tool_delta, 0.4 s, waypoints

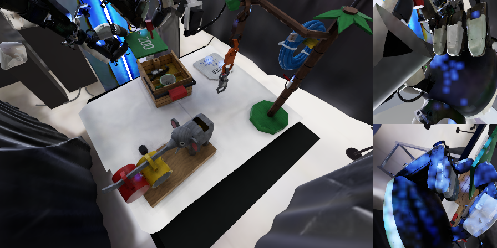R -193 333 548, 97 -14 20, -12 -99 -11, 5, tips 16 87 74, 15 55 78, 15 73 13, 34 72 4, 50 73 -9. L -85 218 415, -6 76 65, -98 6 -17, 13, tips 36 -94 65, 34 -53 67, 19 -73 9, 32 -72 -5, 47 -70 -19. Camera 402, 2 85 52, 100 -2 0

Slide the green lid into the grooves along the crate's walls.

R473501508500500500495t500500500i500500500l500500500 L500500500500500500487t500500500i500500500
